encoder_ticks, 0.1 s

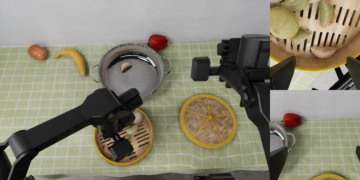R joints 1 70 73 -44 0 0, 354 -296 289, 76 0 -65, 0 -100 0, 86. L joints -54 105 85 -77 5 4, 169 38 115, -14 5 -99, -84 -54 9, 65. Camera 26 -47 806, 42 0 -91, -2 -100 -1
2054,2845,2880,1553,2052,2049,86,1432,3244,3019,1169,2104,2090,65

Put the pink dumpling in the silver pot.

2054,2845,2880,1553,2052,2049,86,1410,3236,3002,1167,2108,2075,65
